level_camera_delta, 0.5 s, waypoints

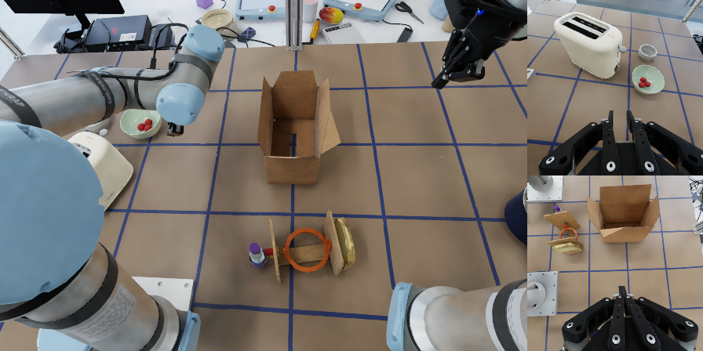R 326 464 467, -26 97 2, 8 0 100, 0. L -304 621 516, -53 85 4, -6 -9 99, 30. Camera 775, -7 87 49, 100 8 0

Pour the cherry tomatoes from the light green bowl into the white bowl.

R500499500500500500499 L465520520504487503499
